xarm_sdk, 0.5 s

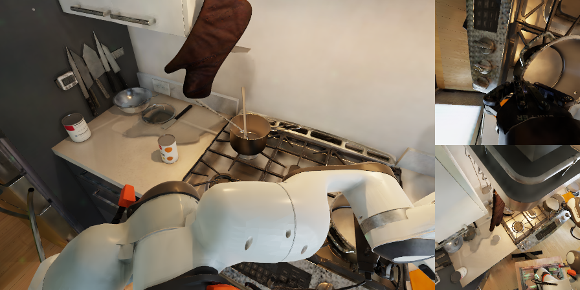R 690 -284 112, 8 9 -99, 78 62 12, 9. Camera 214 -251 788, 40 59 -70, 82 -57 -1
arm.set_servo_cartesian([689.8, -284.0, 111.7, 173.1, -1.0, 128.6])
arm.set_gripper_position(90)

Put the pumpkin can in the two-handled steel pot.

arm.set_servo_cartesian([693.6, -284.3, 110.3, 171.7, -0.4, 129.4])
arm.set_gripper_position(365)
